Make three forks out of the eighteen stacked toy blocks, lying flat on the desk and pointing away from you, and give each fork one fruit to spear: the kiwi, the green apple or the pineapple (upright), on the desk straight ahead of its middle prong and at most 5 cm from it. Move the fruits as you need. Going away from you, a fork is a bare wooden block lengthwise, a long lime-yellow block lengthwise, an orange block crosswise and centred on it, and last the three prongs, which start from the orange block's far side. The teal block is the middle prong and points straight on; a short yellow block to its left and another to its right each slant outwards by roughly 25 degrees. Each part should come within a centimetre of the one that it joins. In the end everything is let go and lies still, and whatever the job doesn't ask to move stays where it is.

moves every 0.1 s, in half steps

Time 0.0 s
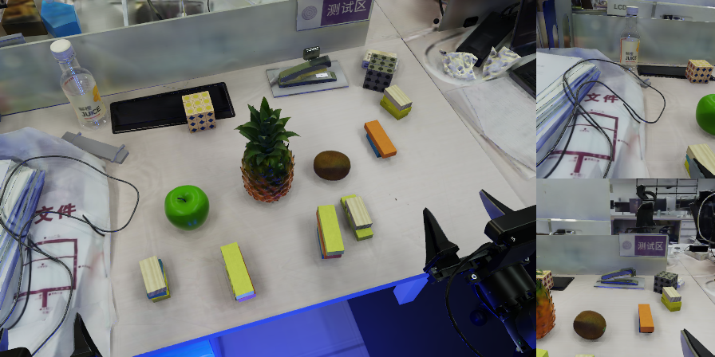C555 R563633337467493594594501533088 L426645297478507597598496522088

L512504509494498498460
L524508517486498496460
L543508533469492493472
L556502544455484490491
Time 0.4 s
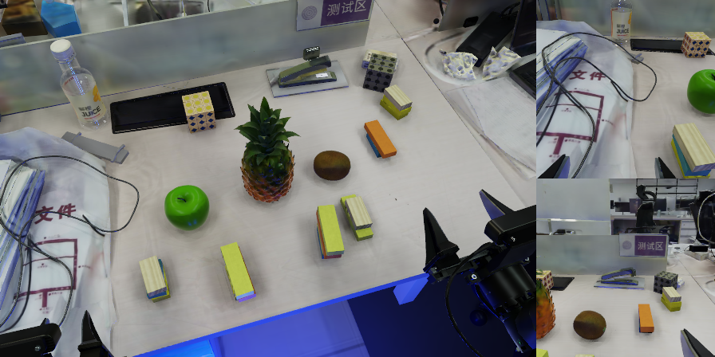C555 R563633337467493594594501533088 L434649302480526594598498521047

L572508555436478483500
L575518558421474476500
L571528551420476474500
L566536539426480476500
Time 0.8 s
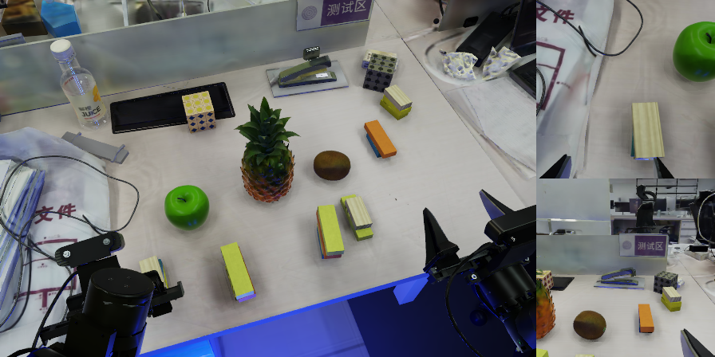C555 R563633337467493594594501533088 L449652314476569568594499534046

L550538528443486480500
L537536523459490485500
L517528513475492491500
L504522509487496494500
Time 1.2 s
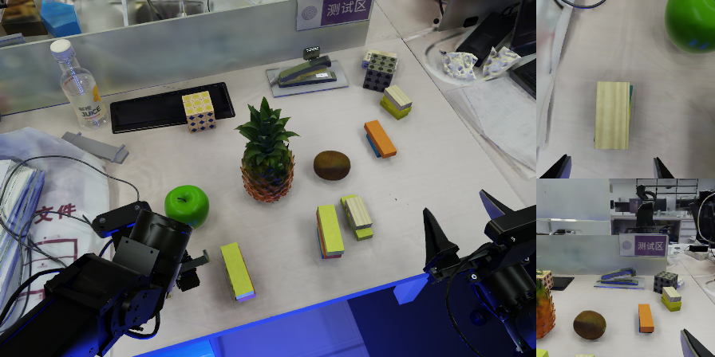C555 R563633337467493594594501533088 L455659319480585548592500539046

L497510503494498498500
hold
L499494502
L499496502
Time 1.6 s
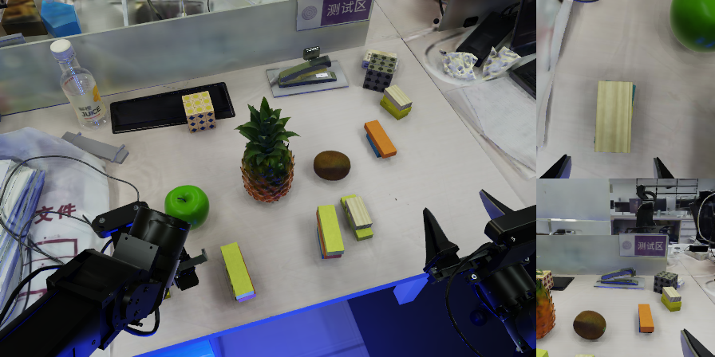C555 R563633337467493594594501533088 L455660319480586546592500540046

hold
hold
L500496500
L500496500
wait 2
L498514508
L496532514
L491550525
L490558530
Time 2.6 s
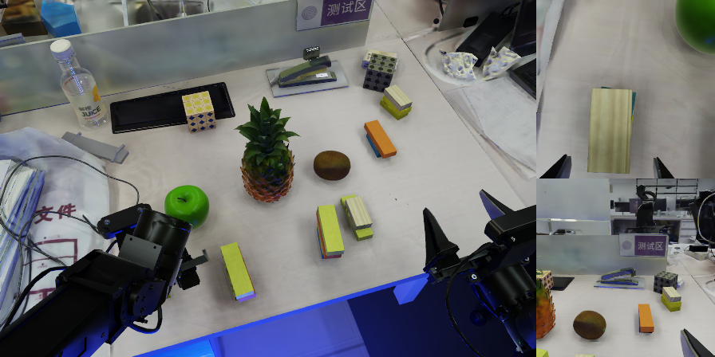C555 R563633337467493594594501533088 L454666322479587546592501540046

L493546527
L494530521
L499512512502502499495
L499506504500502500495
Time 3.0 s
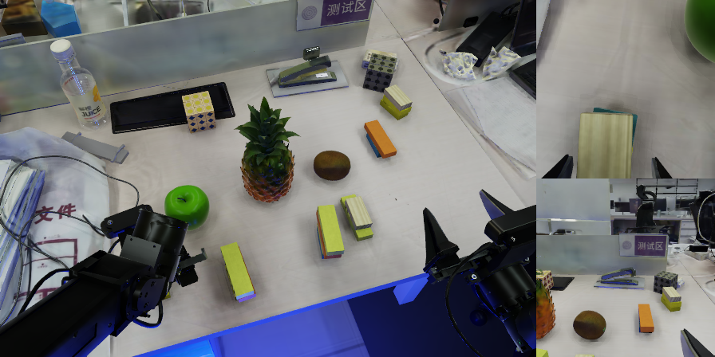C555 R563633337467493594594501533088 L453672325480586546592500540043

hold
hold
hold
hold
L500502500500500500473
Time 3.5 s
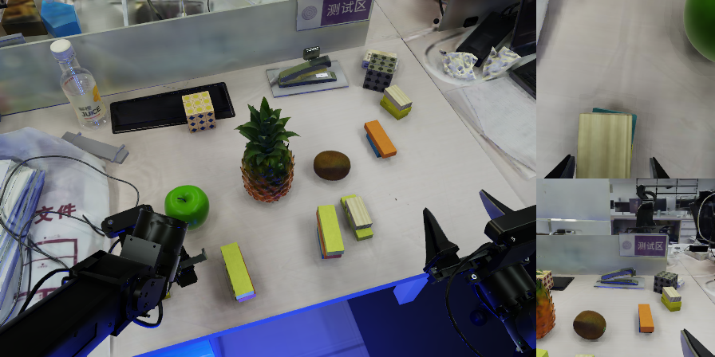C555 R563633337467493594594501533088 L453672325480586546592500540036

L500500500500500500473
L500500500500500500485
L500500500500500500487
L500500500500500500487
L500500500500500500487
L500486500
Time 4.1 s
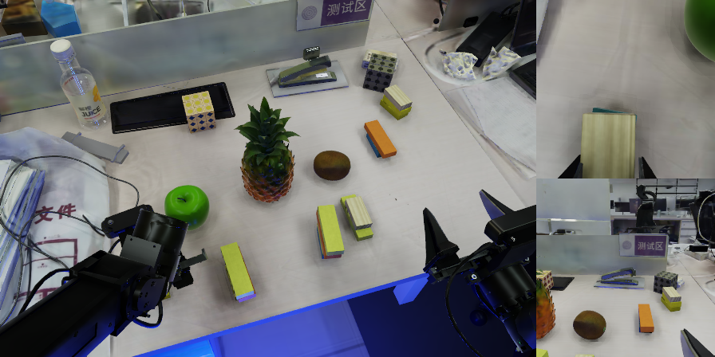C555 R563633337467493594594501533088 L453672325480586546592500540029

L500472500
L520468489
L537470479502504501490
L560490463500510500490
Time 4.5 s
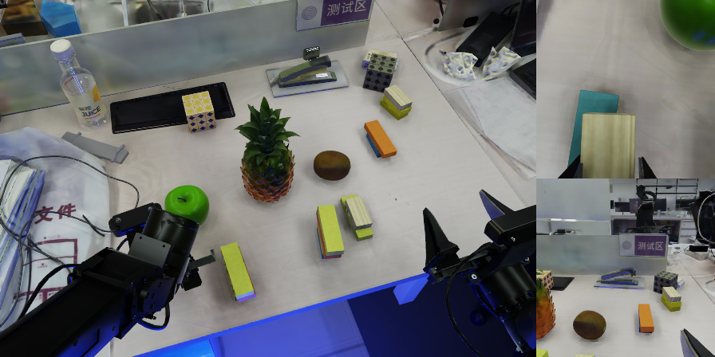C555 R563633337467493594594501533088 L458668323482587546593500536029

L570504455502512501490
L568522454502512501490
L558530462502510501490
L532536482
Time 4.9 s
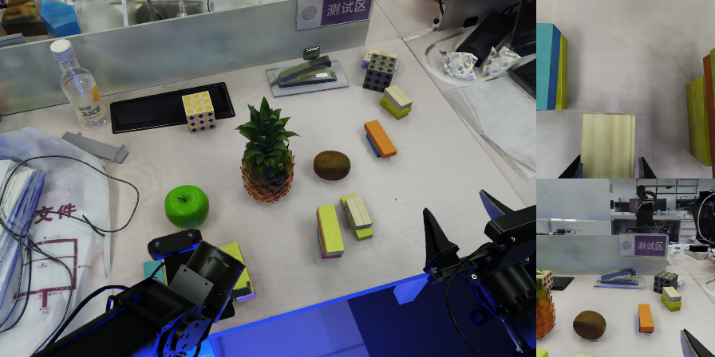C555 R563633337467493594594501533088 L471672314487587547596500527029

L514544495
L501534502
L501522504
L498508506
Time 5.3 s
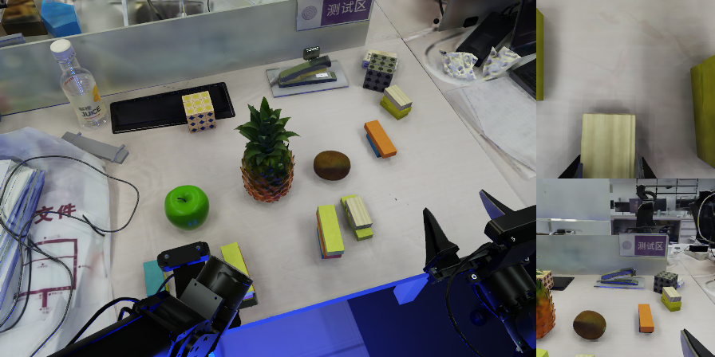C555 R563633337467493594594501533088 L472679314487587548596500527029

L497502503
L497498503
L495498503
L496498501
L496498501
L495498503
L495498503
L497498503
L497498503
L495498503
L495498503
L498498501
L496498501
L496498501
L496498501
L497496503
L497496503
L495498503
L495498503
L497496503
L498496501
L496498501
L498498501
L497496503
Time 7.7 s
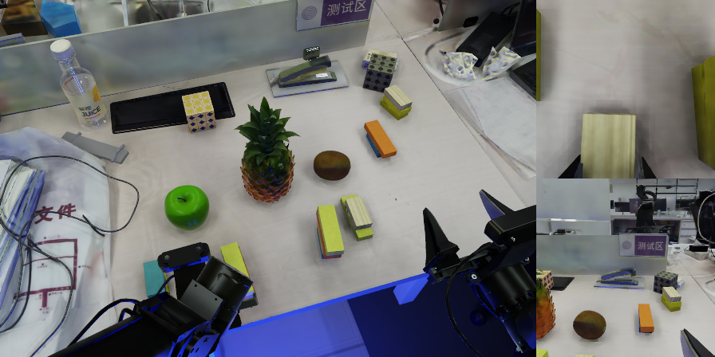C555 R563633337467493594594501533088 L472679314487587548596499527029

L495496503501498502514
L496498501501498502508
L496498501
L495498503
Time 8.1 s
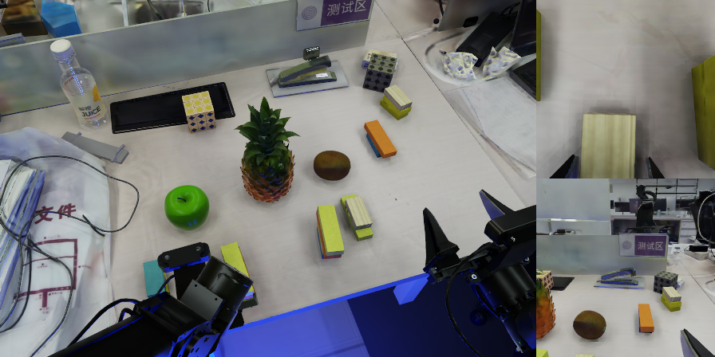C555 R563633337467493594594501533088 L472679314487587548596499527037

L495498503
L496498501
L498496501
L500482494
L502466484
L514434481498496499509
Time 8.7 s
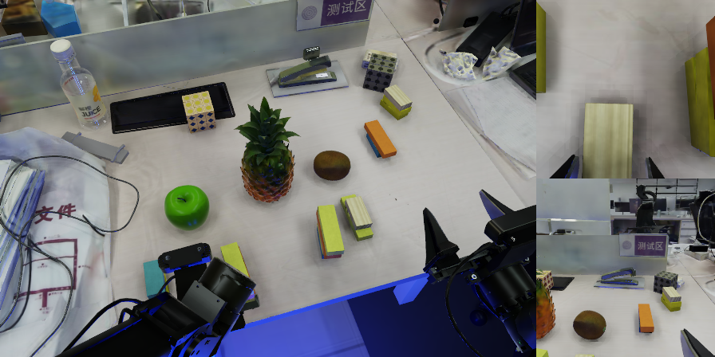C555 R563633337467493594594501533088 L474675312487587547596500527038

L524412482492492498509
L540412505484490498505
L550422522476490496500
L547450532478492496500
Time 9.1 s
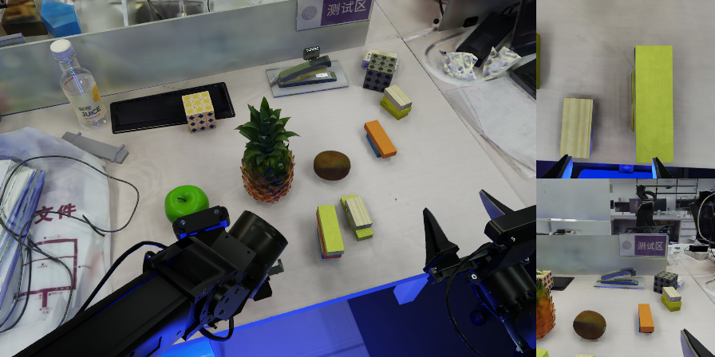C555 R563633337467493594594501533088 L483658317488591540595498531045

L540466530480494499500
L525482523487496501500
L515488514492496500500
L505494505
